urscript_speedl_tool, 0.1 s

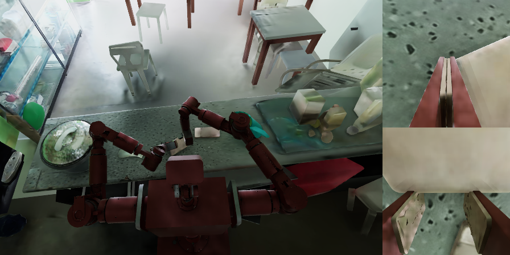R -48 1084 613, 2 100 1, -24 0 97, 32. L -170 1081 576, 0 84 55, 96 -16 24, 0. Camera 1124, -2 84 55, 100 2 0

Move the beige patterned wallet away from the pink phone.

speedl(in_tool([0.002, 0.001, 0.072, 0.00, 0.00, 0.00]), a=5) # right
rq_move(149) # right
speedl(in_tool([-0.039, -0.013, 0.054, 0.00, 0.00, 0.00]), a=5) # left
rq_move(255) # left
